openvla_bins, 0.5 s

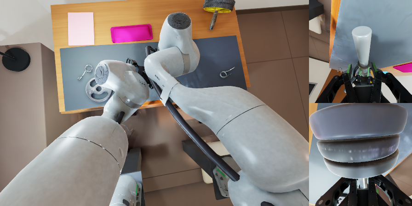R 37 -192 688, -9 13 99, 66 75 -4, 28. L -13 -138 666, 42 -14 90, -65 -73 19, 65. Camera 737, 7 -8 -99

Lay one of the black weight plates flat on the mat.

131 131 128 130 128 128 0 135 125 138 114 153 121 190
